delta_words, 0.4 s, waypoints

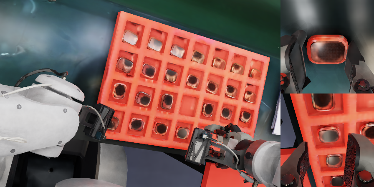R 439 601 -174, -5 100 3, 32 -1 95, 35. L 87 695 -88, 14 99 -7, -43 0 -90, 36. Camera 709, 40 91 -9, 92 -40 0

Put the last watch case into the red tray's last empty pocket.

R right 45 up 8 near 2 tipaway 3 cw 13 tipleft 2 close 1 L right 1 up 17 close 14
